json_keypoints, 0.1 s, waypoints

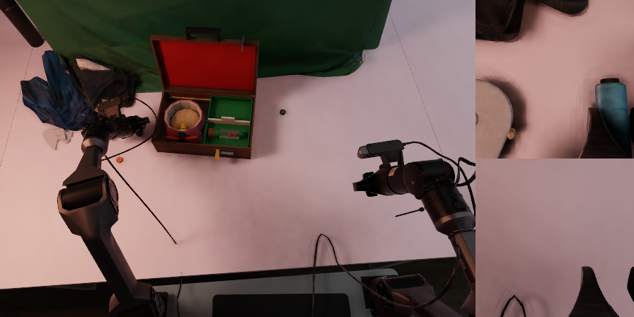R 246 -278 166, 30 2 -95, 9 -100 0, 33. L 544 369 24, 53 -15 -83, 13 -96 26, 25. Camera -2 56 903, 42 -1 -91, -7 -100 -2
{"right": {"points": [210.1, -280.4, 280.3, 244.0, -251.6, 165.8, 248.5, -304.0, 166.0]}, "left": {"points": [480.3, 386.4, 123.7, 547.3, 346.8, 29.6, 541.2, 390.3, 17.9]}}

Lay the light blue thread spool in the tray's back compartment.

{"right": {"points": [210.4, -279.8, 280.5, 244.4, -251.1, 166.0, 248.9, -303.4, 166.2]}, "left": {"points": [480.9, 386.7, 123.3, 546.5, 352.8, 27.3, 542.3, 384.4, 18.9]}}
